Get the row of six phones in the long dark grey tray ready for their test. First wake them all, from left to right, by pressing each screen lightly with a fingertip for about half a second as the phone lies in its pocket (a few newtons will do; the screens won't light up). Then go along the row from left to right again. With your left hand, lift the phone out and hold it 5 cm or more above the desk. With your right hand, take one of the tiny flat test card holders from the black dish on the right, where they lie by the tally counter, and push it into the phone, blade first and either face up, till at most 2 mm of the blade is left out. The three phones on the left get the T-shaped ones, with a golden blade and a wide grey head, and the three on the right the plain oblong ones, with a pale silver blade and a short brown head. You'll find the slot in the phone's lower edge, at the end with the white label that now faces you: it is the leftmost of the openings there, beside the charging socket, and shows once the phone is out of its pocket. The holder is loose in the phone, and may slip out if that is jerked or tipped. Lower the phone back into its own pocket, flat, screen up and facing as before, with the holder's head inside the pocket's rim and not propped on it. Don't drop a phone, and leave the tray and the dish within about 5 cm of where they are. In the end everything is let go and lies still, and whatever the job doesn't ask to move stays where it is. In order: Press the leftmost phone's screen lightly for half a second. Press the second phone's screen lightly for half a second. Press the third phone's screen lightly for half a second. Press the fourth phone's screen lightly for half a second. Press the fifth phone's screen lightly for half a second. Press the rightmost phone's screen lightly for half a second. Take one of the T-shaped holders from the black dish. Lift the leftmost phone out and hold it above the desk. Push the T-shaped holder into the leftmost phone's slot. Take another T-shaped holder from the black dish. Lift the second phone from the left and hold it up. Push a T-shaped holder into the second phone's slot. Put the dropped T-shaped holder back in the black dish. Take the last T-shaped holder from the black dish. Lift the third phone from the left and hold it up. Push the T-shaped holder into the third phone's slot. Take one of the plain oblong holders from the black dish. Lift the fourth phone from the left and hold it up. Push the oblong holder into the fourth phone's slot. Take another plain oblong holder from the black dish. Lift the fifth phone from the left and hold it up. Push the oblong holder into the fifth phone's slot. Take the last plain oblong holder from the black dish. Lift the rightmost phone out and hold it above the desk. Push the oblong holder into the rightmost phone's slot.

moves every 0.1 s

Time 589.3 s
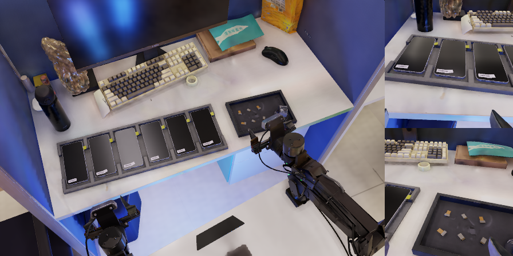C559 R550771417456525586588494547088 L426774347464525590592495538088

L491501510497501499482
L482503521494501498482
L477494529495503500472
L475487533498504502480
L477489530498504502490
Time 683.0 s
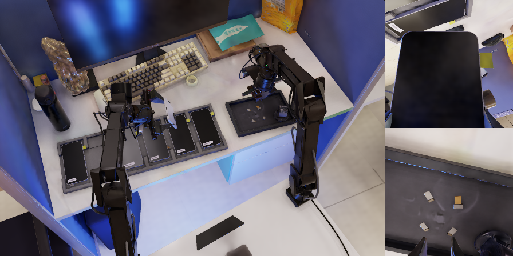C559 R554785450494600499588505547022 L475757418577553535481466592076

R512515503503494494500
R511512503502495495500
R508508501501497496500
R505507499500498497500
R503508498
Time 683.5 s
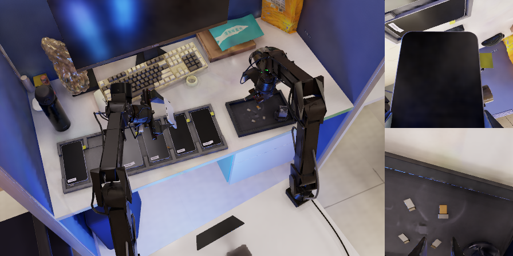C559 R557790452499600503585499552022 L475757418577553535481466592076

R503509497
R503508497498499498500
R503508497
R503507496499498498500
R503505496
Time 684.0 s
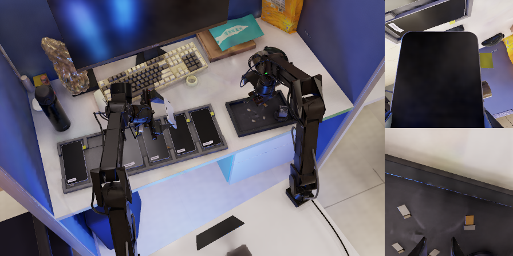C559 R557794452499600503584499553022 L475757418577553535481466592076

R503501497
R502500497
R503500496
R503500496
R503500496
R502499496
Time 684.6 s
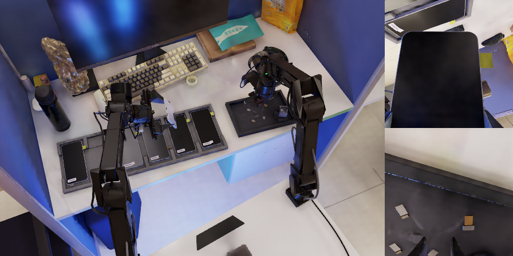C559 R557794452500600503584499554022 L475757418577553535481466592076

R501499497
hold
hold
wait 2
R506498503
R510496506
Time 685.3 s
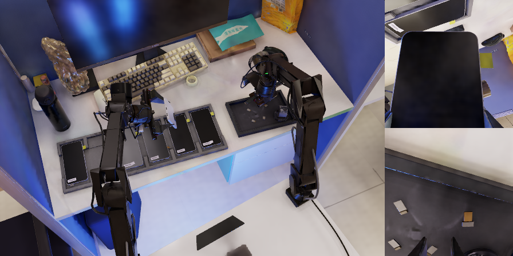C559 R559794452501600502584498554022 L475757418577553535481466592076

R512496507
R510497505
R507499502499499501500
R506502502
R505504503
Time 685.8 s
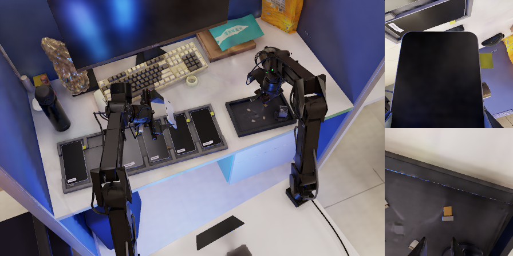C559 R563792454501600502584498555022 L475757418577553535481466592076

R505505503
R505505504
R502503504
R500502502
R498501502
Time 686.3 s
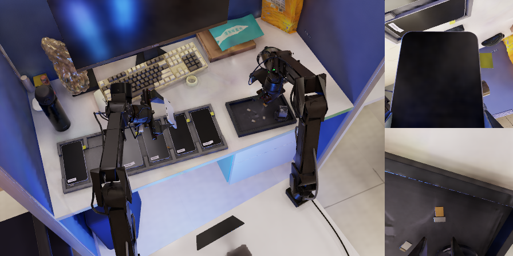C559 R565793454501600502584498555022 L475757418577553535481466592076

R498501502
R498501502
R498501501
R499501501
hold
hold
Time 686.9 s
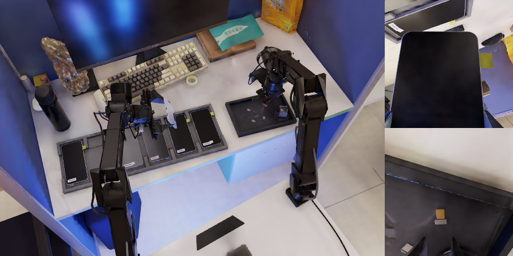C559 R565794455500600502584499555022 L475757418577553535481466592076

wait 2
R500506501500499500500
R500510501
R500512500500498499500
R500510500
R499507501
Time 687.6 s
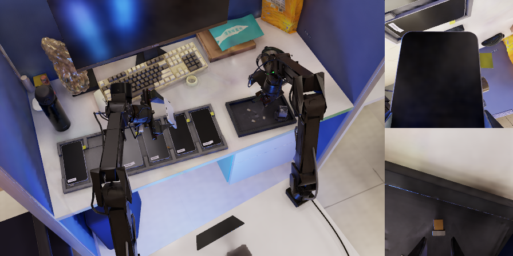C559 R565798455500600502583499556022 L475757418577553535481466592076

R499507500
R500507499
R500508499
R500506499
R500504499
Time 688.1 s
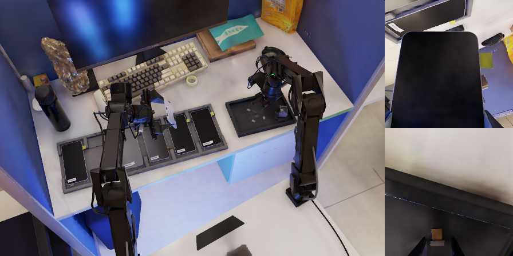C559 R565800455500600502583499556022 L475757418577553535481466592076

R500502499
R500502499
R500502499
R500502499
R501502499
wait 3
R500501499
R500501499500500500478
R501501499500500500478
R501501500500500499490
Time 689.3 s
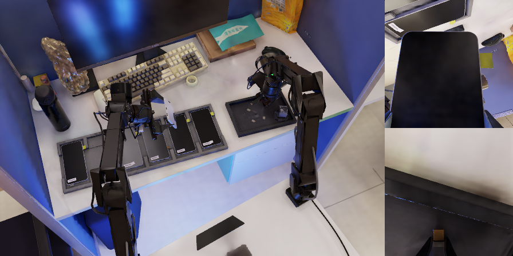C559 R564800455500600502583499556011 L475757418577553535481466592076

R501501500500500499490
R501501499500500499490
R501498500
R501495500
R501490499
R501485499
R501481500
R501479500
R501486499
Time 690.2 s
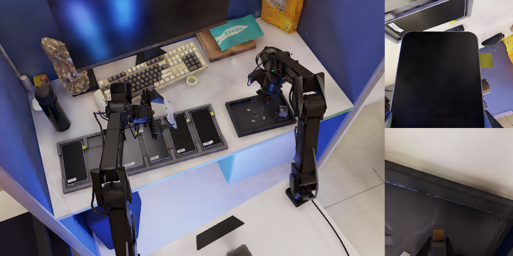C559 R564795455500600502583499556011 L475757418577553535481466592076

R501492498
R501495499
R501495500
R501495500
R501495500
R501496500
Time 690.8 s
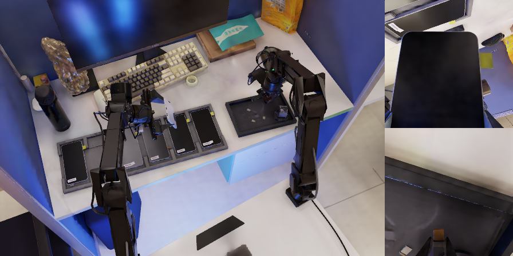C559 R564794455500600502583499556011 L475757418577553535481466592076

R501497500
hold
hold
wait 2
R491489494497503504490 L500501500
R483478488495506507490 L499501500
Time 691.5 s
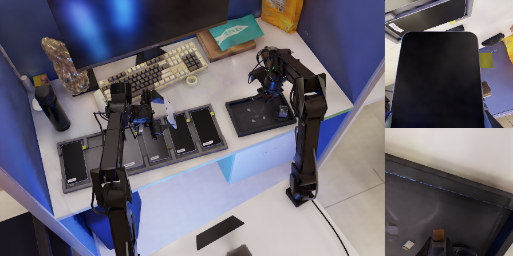C559 R564791454499600501584501555011 L475757418577553535481466592076

R482479487495506507490
R480479485494506507490
R478477483493508508490
R475473481493509510490 L498500500
R483483486494507507490
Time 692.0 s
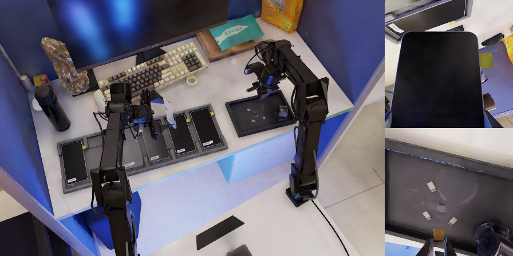C559 R555779448487599494588514546011 L474757418577553536481466592076

R482484486494507507490
R477481483493508509490 L499500500
R474477482492509510490
R472477480491510511490
R471479478491511511490 L499500500
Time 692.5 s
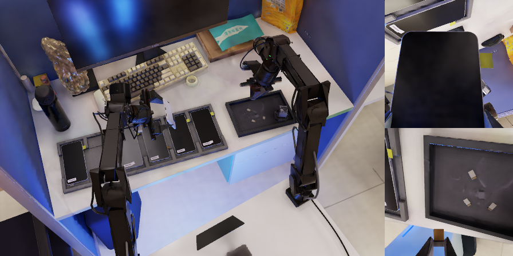C559 R545769441473595487590530532011 L474757418577554536481466592076

R474482481492510510490
R472483481492510511490
R470484480490510512490 L499500500
R475487482491509510490
R474487481491509510490
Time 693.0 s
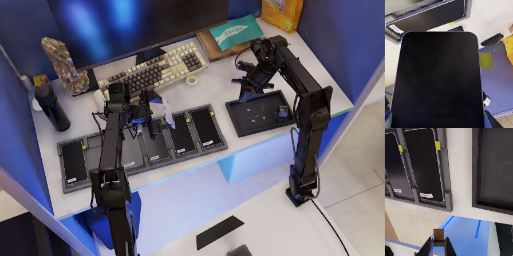C559 R533762433457589482587546516011 L474757418577553536481465592076

R471484480491510511490 L499501500
R473485484492509511490
R473485484492510511490 L499501500
R471485482491511512490 L499501500
R474485485492509511490
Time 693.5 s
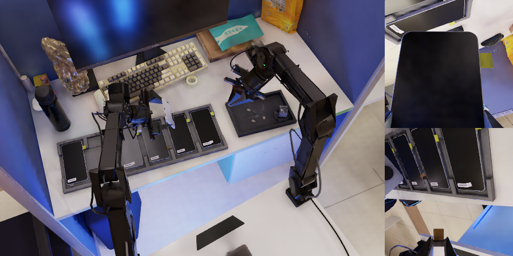C559 R522754425441579481580559498011 L473757418577553536481466592076

R472484485492509511490 L499501499
R470484483491510512490
R473485485492509511490
R473484486492509511490 L499500500
R471483484491510512490 L499500500
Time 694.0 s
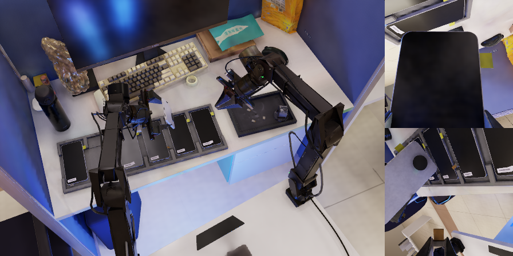C559 R510748417428567483569569480011 L473757418577553536481466592076

R474484485492508511490 L499501499
R473483486492509511490 L499500500
R471482484491510512490 L499500500
R474483487493508511490
R473482488493509511490
